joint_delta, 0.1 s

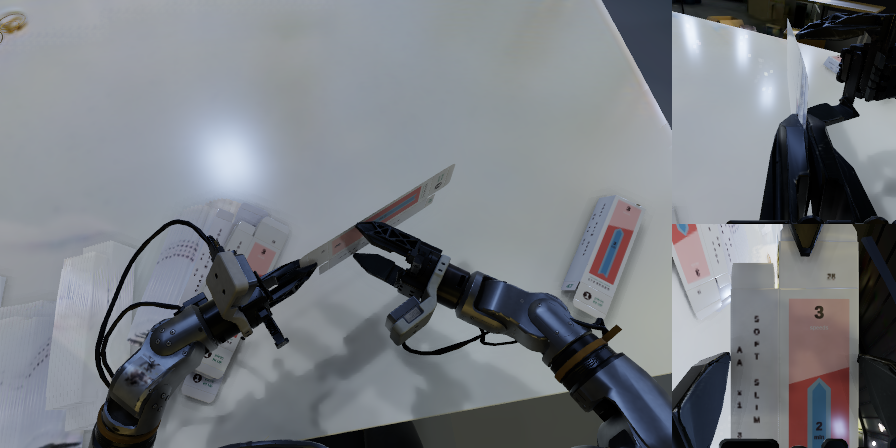R joints -20 -71 33 -9 -25 -32 -14, 291 -85 125, 57 82 -6, 11 -1 99, 74. L joints -18 31 -8 -39 -46 46 -23, 265 -13 135, 46 -88 -7, -88 -47 12, 2. Camera 88 -28 653, 41 -5 -91, -11 -99 0

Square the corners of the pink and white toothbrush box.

R500500500500500500500498 L500500500500500500499498
